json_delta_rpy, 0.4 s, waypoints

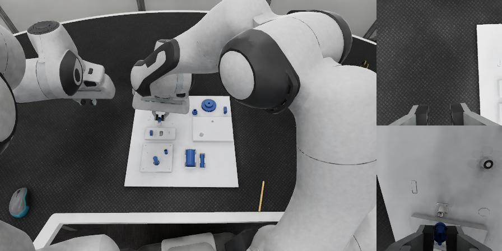R 483 47 56, -35 22 -91, -14 -97 -18, 12. L 502 270 172, 0 0 -100, -15 -99 0, 21. Camera -11 13 809, 51 -8 -86, -14 -99 0

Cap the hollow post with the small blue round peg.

{"right": {"position": {"x": 4.3, "y": 1.3, "z": -14.5}, "rotation": {"roll": -1.1, "pitch": -0.8, "yaw": -1.5}, "grip": 0.00}, "left": {"position": {"x": -0.2, "y": 0.0, "z": 0.0}, "grip": 0.28}}
